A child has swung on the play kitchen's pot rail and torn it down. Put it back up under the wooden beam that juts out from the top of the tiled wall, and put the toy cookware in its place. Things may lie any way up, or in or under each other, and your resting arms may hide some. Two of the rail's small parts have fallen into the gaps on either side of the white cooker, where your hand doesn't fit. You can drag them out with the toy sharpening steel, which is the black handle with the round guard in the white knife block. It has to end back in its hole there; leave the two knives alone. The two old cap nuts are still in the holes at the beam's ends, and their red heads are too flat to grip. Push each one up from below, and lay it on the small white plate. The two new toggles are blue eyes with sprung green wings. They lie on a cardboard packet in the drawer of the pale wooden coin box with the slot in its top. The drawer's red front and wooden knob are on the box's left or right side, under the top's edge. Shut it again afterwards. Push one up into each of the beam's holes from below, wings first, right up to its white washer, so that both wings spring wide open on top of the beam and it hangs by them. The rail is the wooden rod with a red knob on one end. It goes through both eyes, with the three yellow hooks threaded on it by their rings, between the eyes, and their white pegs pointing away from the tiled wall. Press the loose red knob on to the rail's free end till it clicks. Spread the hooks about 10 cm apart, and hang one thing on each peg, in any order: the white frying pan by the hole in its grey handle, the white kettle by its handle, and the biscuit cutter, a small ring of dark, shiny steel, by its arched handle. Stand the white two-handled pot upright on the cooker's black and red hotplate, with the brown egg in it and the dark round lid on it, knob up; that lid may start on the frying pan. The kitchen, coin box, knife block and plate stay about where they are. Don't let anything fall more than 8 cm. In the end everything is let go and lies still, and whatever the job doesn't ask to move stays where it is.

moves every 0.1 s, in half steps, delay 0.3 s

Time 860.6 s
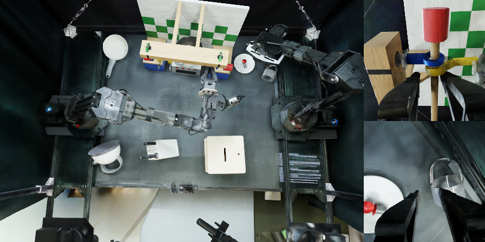C580 R592745358538592502576470442024 L522688337518494598501600506024

R500496504 L500502504
R498496504 L501502507
R500496504 L502502505
R501496503 L502502505
R499498502 L500500504
R501496503 L500502504
R500496504 L500502504
R500496504 L499500506
R501496503 L500500504
R501496503 L500502504
R500496504 L490494472
R500496504 L480490437499500497500
R500496504 L446494432496500498500
R501498503 L419498435496500500500
L387494468
L371496498497496501500
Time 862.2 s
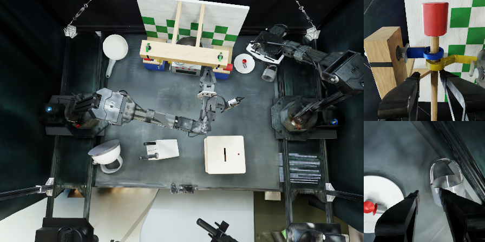C580 R591745358538592503576470442024 L520689333517494598501600506024

R500496504 L370500513
L375502512
L395504509
L414506512499502502500
